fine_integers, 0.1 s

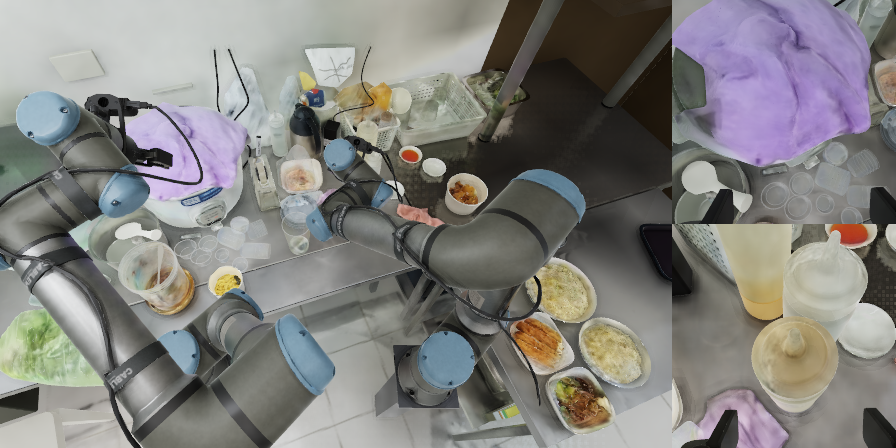R 561 -120 150, 45 -22 -86, -42 -91 0, 82. L 371 373 433, 49 2 -87, 2 -100 -2, 88. Camera -176 -35 1070, 53 -2 -85, 0 -100 2
56148,-11993,15010,28561,-6338,7678,8186,37094,37275,43300,-30159,-190,-7973,8759

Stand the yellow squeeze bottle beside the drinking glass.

58244,-12950,14164,28573,-6359,7690,8201,37095,37275,43304,-30158,-190,-7974,8760
